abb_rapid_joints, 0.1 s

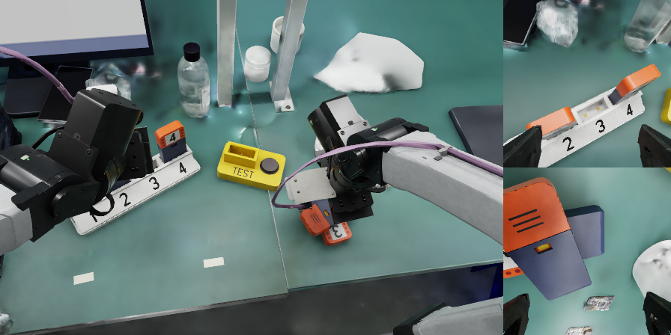R joints 18 86 54 -46 14 -77, 288 -262 92, 26 -18 -95, 96 8 25, 78. L joints -38 87 64 -27 -24 -31, 359 113 192, 72 -5 -69, -1 -100 7, 65. Camera -1 -1 707, 49 -15 -86, -16 -98 8
T_ROB_R: MoveAbsJ [17.8,86.2,53.9,-46.1,14.4,-77.0], vmax, fine, tool0;
T_ROB_R: g_MoveTo 78.0;
T_ROB_L: MoveAbsJ [-38.4,87.4,64.4,-26.6,-23.9,-30.8], vmax, fine, tool0;
T_ROB_L: g_MoveTo 65.3;

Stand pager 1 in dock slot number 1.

T_ROB_R: MoveAbsJ [23.9,93.0,53.0,-47.4,26.3,-85.0], vmax, fine, tool0;
T_ROB_R: g_MoveTo 77.6;
T_ROB_L: MoveAbsJ [-29.9,81.0,59.4,-14.9,4.9,-10.8], vmax, fine, tool0;
T_ROB_L: g_MoveTo 65.8;
